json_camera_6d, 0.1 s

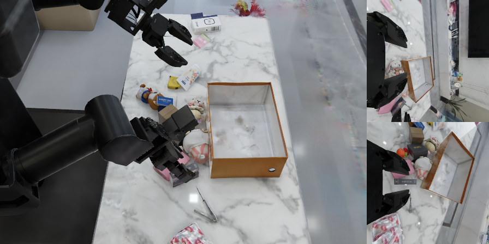R 7 120 933, 46 35 82, 43 72 -54, 51. L 27 -204 1018, 80 47 37, -18 78 -60, 82. Camera 911, 0 -60 -80
{"right": {"position": [0.007, 0.120, 0.933], "rotation": [0.781, -0.598, -0.183, 0.426, 0.723, -0.544], "gripper": 0.051}, "left": {"position": [0.027, -0.204, 1.018], "rotation": [0.572, -0.415, -0.708, -0.182, 0.777, -0.602], "gripper": 0.082}}

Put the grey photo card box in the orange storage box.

{"right": {"position": [0.012, 0.135, 0.961], "rotation": [0.782, -0.597, -0.180, 0.427, 0.722, -0.544], "gripper": 0.050}, "left": {"position": [0.027, -0.204, 1.018], "rotation": [0.572, -0.415, -0.708, -0.182, 0.777, -0.602], "gripper": 0.082}}
